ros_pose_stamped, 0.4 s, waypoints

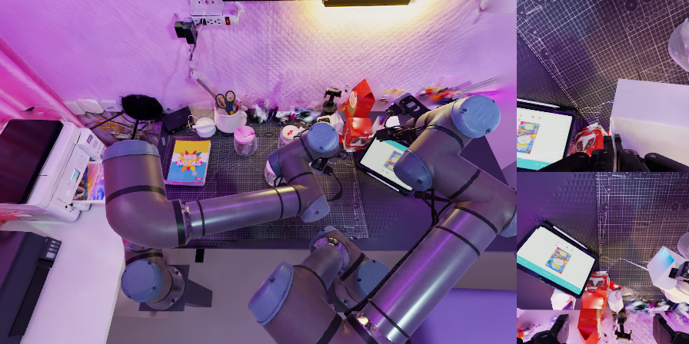R 371 -412 435, 48 -2 -87, 3 100 -1, 87. L 426 -260 271, 41 -30 -86, 49 87 -7, 4. Camera -99 -26 1090, 48 2 -88, 1 -100 -2
right_pose: {position: {x: 0.3706, y: -0.4125, z: 0.4353}, orientation: {x: 0.011, y: 0.968, z: -0.007, w: 0.251}}
right_gripper: {position: 0.0870}
left_pose: {position: {x: 0.4264, y: -0.2601, z: 0.2711}, orientation: {x: 0.234, y: 0.937, z: -0.097, w: 0.242}}
left_gripper: {position: 0.0037}

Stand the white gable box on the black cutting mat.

left_pose: {position: {x: 0.4294, y: -0.2958, z: 0.2495}, orientation: {x: 0.235, y: 0.937, z: -0.096, w: 0.241}}
